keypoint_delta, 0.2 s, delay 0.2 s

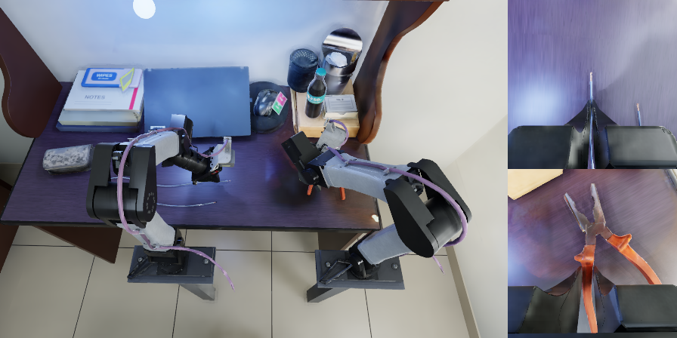R 193 809 437, 37 67 64, 87 -1 -50, 13. L -112 829 408, 68 73 1, 4 -2 -100, 1. Camera 858, 0 88 47, 100 0 0

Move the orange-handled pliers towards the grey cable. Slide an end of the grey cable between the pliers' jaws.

R503501482462500507443500531 L500500500500500504500500496
